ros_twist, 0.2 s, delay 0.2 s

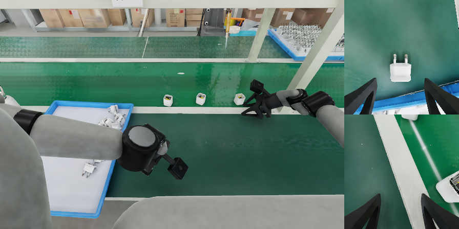R 571 -246 37, 31 66 -68, 93 -35 8, 50. L 322 138 60, 13 24 -96, -86 51 1, 58. Base. Camera 64 59 539, 69 0 -72, -1 -100 -1

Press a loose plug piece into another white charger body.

right_twist: {linear: {x: 0.103, y: 0.224, z: 0.046}, angular: {x: 0.23, y: 0.09, z: -0.41}}
right_gripper: {position: 0.051}
left_twist: {linear: {x: 0.000, y: 0.000, z: 0.000}, angular: {x: 0.00, y: 0.00, z: 0.00}}
left_gripper: {position: 0.059}
cmd_vel: {linear: {x: 0.000, y: 0.000}, angular: {z: 0.00}}
